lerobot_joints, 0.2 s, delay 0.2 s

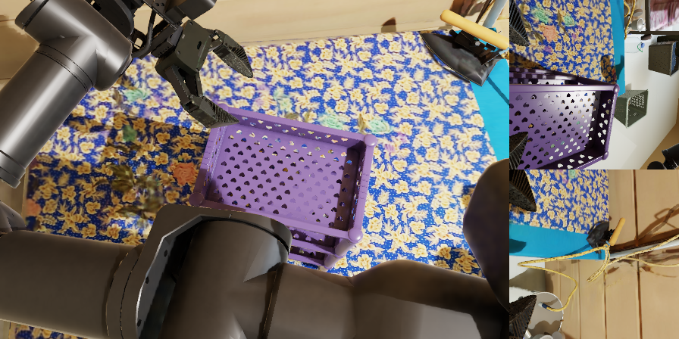R joints 7 -9 -46 -129 25 51 88, 374 -436 301, 74 34 -57, 39 -92 -5, 95. L joints 8 74 8 -109 36 19 -83, 335 284 335, -11 -77 -63, -98 -2 19, 95. Camera -23 197 1030, 34 7 -94, 24 -97 1
{"right_j1.pos": 7.0, "right_j2.pos": -9.3, "right_j3.pos": -45.7, "right_j4.pos": -129.2, "right_j5.pos": 25.3, "right_j6.pos": 50.6, "right_j7.pos": 88.3, "right_grip.pos": 100, "left_j1.pos": 8.5, "left_j2.pos": 74.3, "left_j3.pos": 8.0, "left_j4.pos": -108.6, "left_j5.pos": 36.1, "left_j6.pos": 18.5, "left_j7.pos": -83.0, "left_grip.pos": 100}

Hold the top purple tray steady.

{"right_j1.pos": 7.0, "right_j2.pos": -9.3, "right_j3.pos": -45.7, "right_j4.pos": -129.2, "right_j5.pos": 25.3, "right_j6.pos": 50.6, "right_j7.pos": 88.3, "right_grip.pos": 100, "left_j1.pos": 9.3, "left_j2.pos": 73.1, "left_j3.pos": 5.6, "left_j4.pos": -109.3, "left_j5.pos": 34.7, "left_j6.pos": 17.4, "left_j7.pos": -80.5, "left_grip.pos": 100}
